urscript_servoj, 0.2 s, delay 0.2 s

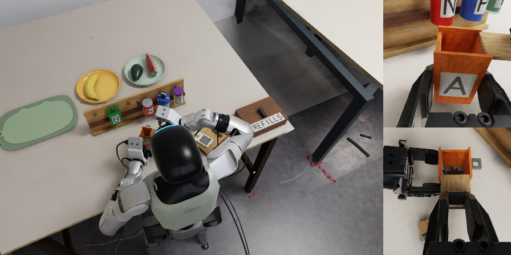R joints -42 -53 34 -30 78 56 -4, 277 -17 114, 41 67 -61, 85 -53 -1, 16. L joints -1 35 -35 -23 -30 12 11, 301 30 65, 83 -52 -18, -53 -85 0, 42. Camera -331 101 1104, 49 -21 -84, -38 -93 1
servoj([-0.7402, -0.9277, 0.5954, -0.5182, 1.3609, 0.9752, -0.0758]) # right
rq_move(206) # right
servoj([-0.0244, 0.6186, -0.6044, -0.3970, -0.5225, 0.2024, 0.1962]) # left
rq_move(125) # left

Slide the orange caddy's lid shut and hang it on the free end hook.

servoj([-0.7615, -0.9091, 0.6014, -0.5014, 1.3619, 0.9850, -0.0811]) # right
rq_move(255) # right
servoj([-0.0249, 0.6201, -0.6041, -0.3925, -0.5275, 0.1959, 0.1909]) # left
rq_move(254) # left
